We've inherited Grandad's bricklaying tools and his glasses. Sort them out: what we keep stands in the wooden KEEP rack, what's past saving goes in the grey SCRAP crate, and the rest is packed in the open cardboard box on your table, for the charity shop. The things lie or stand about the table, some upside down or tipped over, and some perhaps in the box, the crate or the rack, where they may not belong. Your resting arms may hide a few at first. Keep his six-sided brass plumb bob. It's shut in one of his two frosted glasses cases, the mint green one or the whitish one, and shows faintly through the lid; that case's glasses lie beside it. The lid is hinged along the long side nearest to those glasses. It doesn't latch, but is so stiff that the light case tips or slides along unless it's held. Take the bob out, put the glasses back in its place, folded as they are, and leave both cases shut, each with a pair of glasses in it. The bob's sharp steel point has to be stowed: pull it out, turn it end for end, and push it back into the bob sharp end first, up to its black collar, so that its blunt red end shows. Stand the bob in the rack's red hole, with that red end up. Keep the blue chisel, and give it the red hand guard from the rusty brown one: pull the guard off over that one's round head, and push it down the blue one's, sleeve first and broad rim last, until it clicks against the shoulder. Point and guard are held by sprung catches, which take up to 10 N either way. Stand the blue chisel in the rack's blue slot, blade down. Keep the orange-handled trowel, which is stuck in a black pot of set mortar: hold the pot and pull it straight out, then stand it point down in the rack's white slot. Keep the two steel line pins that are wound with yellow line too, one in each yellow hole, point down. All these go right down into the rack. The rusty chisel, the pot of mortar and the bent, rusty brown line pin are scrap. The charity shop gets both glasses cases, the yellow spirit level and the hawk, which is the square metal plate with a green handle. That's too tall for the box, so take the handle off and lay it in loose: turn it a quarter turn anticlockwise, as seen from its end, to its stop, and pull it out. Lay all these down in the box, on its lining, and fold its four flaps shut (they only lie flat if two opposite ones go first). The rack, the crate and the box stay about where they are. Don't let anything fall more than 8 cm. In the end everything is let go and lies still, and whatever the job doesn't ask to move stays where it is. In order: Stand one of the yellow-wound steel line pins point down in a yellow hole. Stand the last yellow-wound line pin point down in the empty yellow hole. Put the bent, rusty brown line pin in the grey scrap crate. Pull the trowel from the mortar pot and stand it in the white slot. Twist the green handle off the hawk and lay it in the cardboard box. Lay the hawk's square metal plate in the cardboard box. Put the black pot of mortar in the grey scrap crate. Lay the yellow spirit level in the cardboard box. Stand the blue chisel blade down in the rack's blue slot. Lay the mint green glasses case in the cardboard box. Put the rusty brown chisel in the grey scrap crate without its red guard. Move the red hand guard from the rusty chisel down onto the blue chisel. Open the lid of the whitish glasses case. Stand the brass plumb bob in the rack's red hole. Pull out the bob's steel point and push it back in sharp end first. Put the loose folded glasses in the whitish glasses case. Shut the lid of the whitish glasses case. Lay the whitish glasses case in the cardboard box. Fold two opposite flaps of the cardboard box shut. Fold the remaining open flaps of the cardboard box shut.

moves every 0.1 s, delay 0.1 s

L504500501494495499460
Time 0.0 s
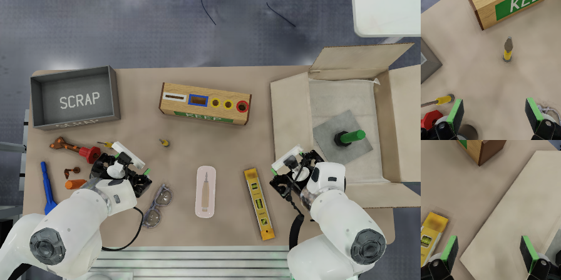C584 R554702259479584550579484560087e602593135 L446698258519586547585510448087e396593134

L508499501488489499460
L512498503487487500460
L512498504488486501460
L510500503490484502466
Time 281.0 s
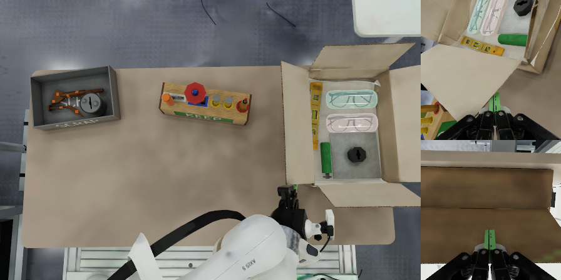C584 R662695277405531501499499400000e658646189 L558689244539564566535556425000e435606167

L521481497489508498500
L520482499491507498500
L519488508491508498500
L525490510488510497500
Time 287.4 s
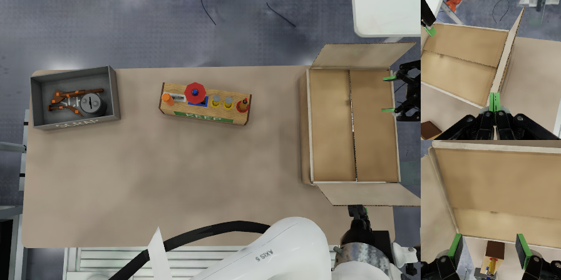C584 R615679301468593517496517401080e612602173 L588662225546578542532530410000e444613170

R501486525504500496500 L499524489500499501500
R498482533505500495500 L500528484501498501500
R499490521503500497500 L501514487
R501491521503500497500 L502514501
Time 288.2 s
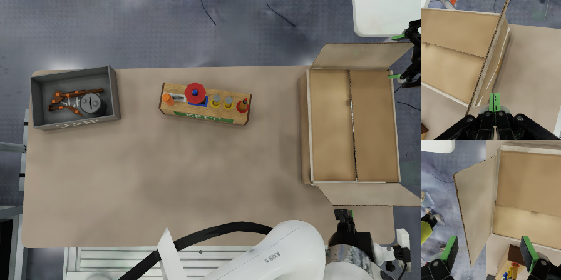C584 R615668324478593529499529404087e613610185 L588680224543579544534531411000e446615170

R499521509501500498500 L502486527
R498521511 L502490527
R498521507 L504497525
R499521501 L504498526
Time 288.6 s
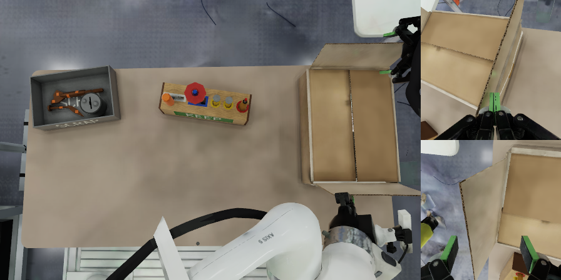C584 R614676327479593529500530405087e613612189 L588676234543578544534531411000e447617173

R499521501 L502497526
R498507488499500500483 L502505526
R500491473498499500483 L503511525
R500488470498499500486 L503511525
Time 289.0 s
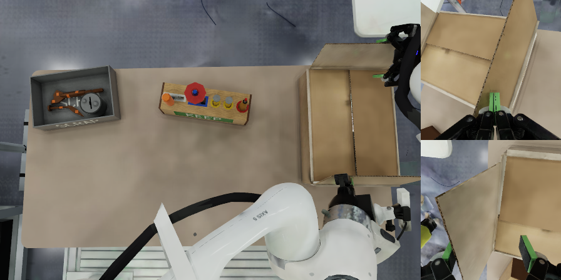C584 R614681325479594528500529404079e613612188 L588677245543579544534531411000e449621177

R502497472496500500464 L503516522
R504505472494500500468 L503520520
R505503475494500500468 L503519518
R502507475495500500474 L503522517
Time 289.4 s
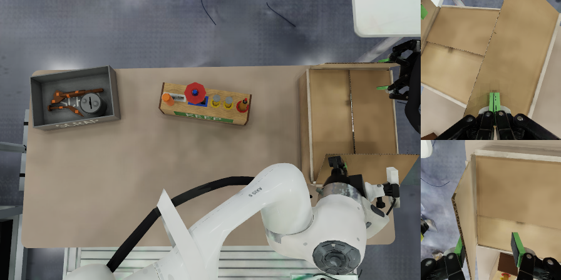C584 R616680312479595521500522402054e611606180 L588685256543579544534531411000e452628182

R499518475495500500484 L503526513
R500519479496500500493 L503524512
R500518484497499500500 L503519508
R500519487496499500500 L502512504
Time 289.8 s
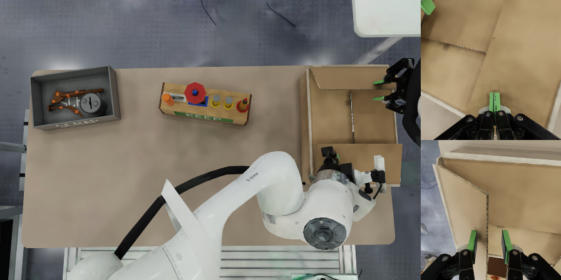C584 R616687304479597515500515401037e611604177 L588695260543579544534531411000e453633185

R500521487496500500500 L501511502
R500510494 L502508501
R500508496 L502503500
R500510496499500499500
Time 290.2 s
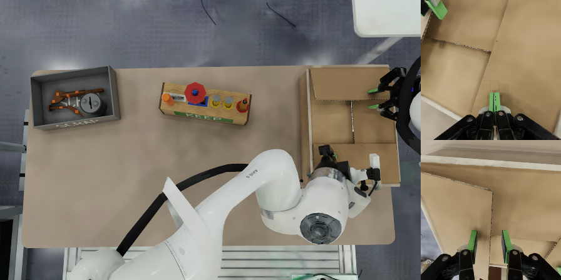C584 R615693301478597511500512401037e611604177 L588698261543579544534531411000e454635186

R500512496
R501506498
R501505499
R500506499
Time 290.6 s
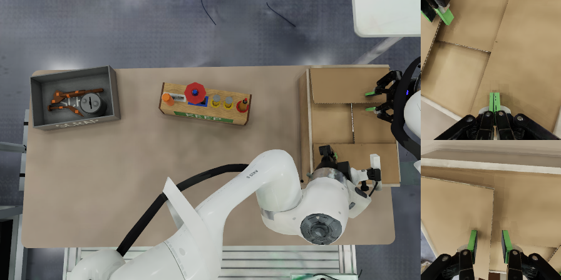C584 R616696300479597510500511401037e611605178 L589698261543579544534531411000e454635186

R500508499
R500508499
R500507499
R500505499
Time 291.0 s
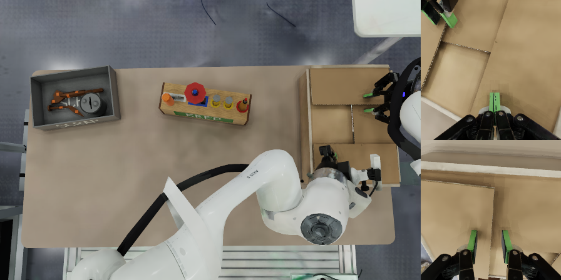C584 R616700300479597510500510401037e611605178 L589698261543579544534531411000e454635186

R500502500
hold
hold
hold
R500484500499500500532 L492485492500500500540
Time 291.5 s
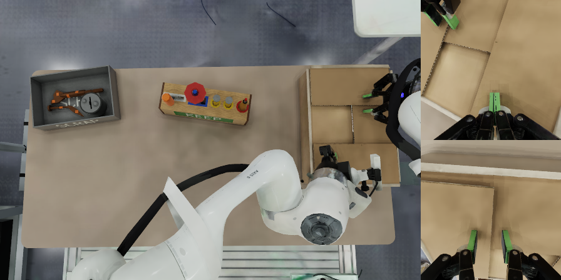C584 R616700299479597510500511401037e611605178 L589698261543579544534531411000e454634185

R500467500499500500532 L483471484500500500540
R500455498499500500530 L476462478500500500540
R501458497500500500520 L476466479499500500540
R500464499499500500511 L479471480499500500540
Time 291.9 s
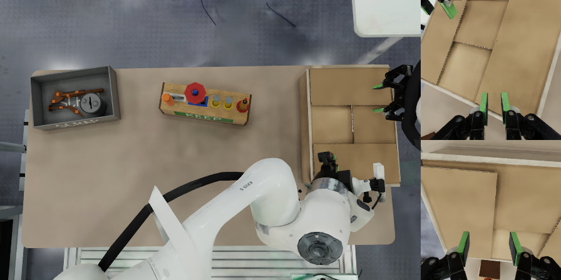C584 R616686300479597510500511401063e611604176 L583685255543578544534532411027e447623181

R500463499 L479469480499500500538
R500477499 L486481487499500500529
R501493498 L494496495499500500519
R501505499 L501507500499501500509
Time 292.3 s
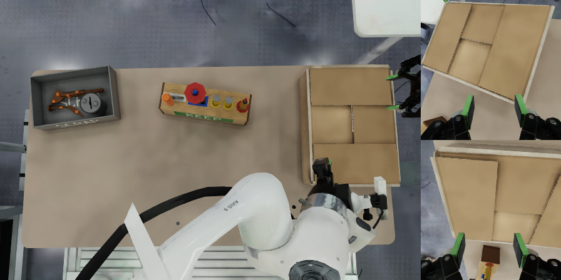C584 R615674300478597510500510400070e610603175 L576675249543579544534531411066e440614176

L502502500
L500497499
hold
hold
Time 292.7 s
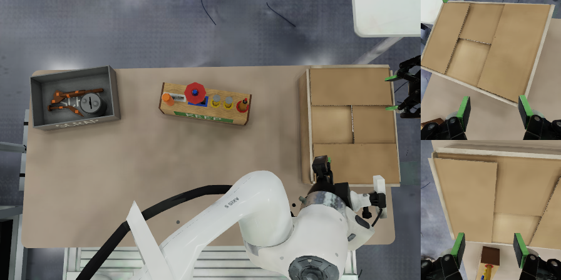C584 R616675300479597509500510400070e610603175 L577676249544579544533531411071e441614177

hold
hold
hold
hold
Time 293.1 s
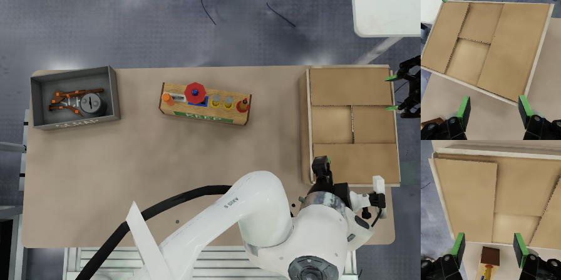C584 R616675300479597509500510400070e610603175 L577676249544579543533531411071e440614177

hold
hold
hold
hold
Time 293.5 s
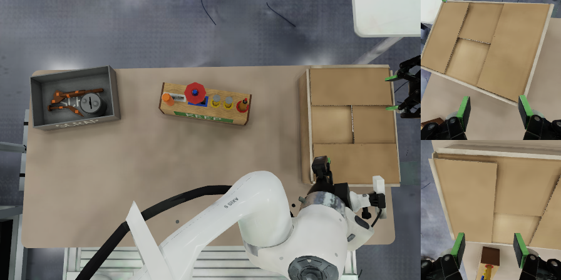C584 R616675300479597509500510400070e610603175 L577676249544579543533531411071e440614177

hold
hold
hold
hold
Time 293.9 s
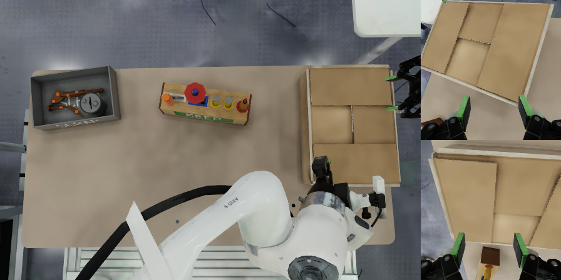C584 R616675300479597509500510400070e610603175 L577676249544579543533531411071e440614177

hold
hold
hold
hold
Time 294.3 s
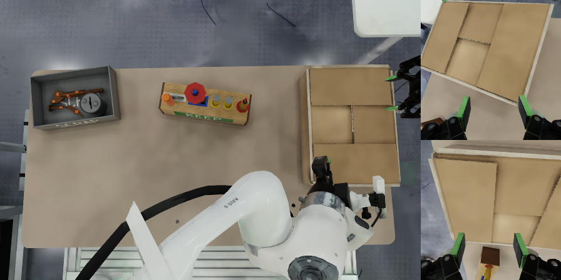C584 R616675300479597509500510400070e610603175 L577676249544579543533531411071e440614177

done
